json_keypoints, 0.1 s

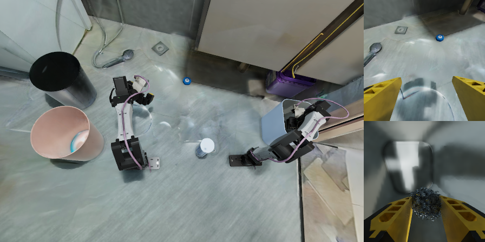R 161 -559 160, 2 -26 -97, -17 -95 25, 46. L 369 293 197, 63 -44 -64, -58 -81 -1, 93. Camera -119 185 1045, 34 -10 -93, -4 -99 10
{"right": {"points": [159.6, -527.5, 276.4, 167.1, -527.3, 152.1, 155.9, -590.0, 168.8]}, "left": {"points": [294.1, 346.4, 274.2, 336.4, 247.0, 197.1, 402.4, 339.4, 197.7]}}

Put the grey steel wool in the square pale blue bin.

{"right": {"points": [161.9, -530.6, 237.7, 161.9, -539.7, 115.9, 155.1, -583.0, 127.5]}, "left": {"points": [294.2, 346.6, 274.1, 336.1, 246.8, 197.0, 402.6, 339.6, 197.6]}}
